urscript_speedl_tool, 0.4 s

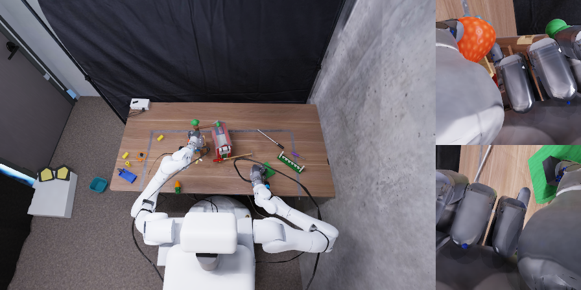R 267 1389 520, 73 50 47, 51 7 -86, 38, tips -59 -139 235, -56 -186 235, -28 -145 135, -6 -146 132, 13 -153 122. L -186 1215 656, -60 58 54, 59 -14 80, 34, tips -70 147 217, -73 194 220, -37 152 123, -16 154 122, 3 162 113. Camera 1455, -2 89 46, 100 2 0

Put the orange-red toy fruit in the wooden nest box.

speedl(in_tool([0.000, 0.000, 0.000, 0.00, 0.00, 0.00]), a=5) # right
rq_move(148) # right
set_thumb([0.000, 0.000, 0.000]) # right
set_index([0.000, 0.000, 0.000]) # right
set_middle([0.000, 0.000, 0.000]) # right
set_ring([0.000, 0.000, 0.000]) # right
set_little([0.000, 0.000, 0.000]) # right
speedl(in_tool([-0.027, 0.044, -0.017, 0.09, -0.10, -0.05]), a=5) # left
rq_move(255) # left
set_thumb([0.000, 0.000, 0.000]) # left
set_index([0.000, 0.000, 0.000]) # left
set_middle([0.000, 0.000, 0.000]) # left
set_ring([0.000, 0.000, 0.000]) # left
set_little([0.000, 0.000, 0.000]) # left
